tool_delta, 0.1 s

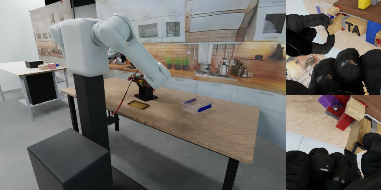R 50 257 1205, -14 96 25, -82 3 -57, 23, tips -7 -131 193, -10 -167 191, 6 -121 124, 17 -127 123, 27 -118 106. L -8 186 1231, 55 31 -77, 72 29 63, 68, tips -28 101 198, -27 180 202, 3 115 136, 20 117 137, 34 114 113. Camera 485, 0 34 94, 100 0 0

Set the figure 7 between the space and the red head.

R501500500499500500477t500500500i500500500m500500500r500500500 L500500500500500500502t500500500i500500500m500500500l500500500
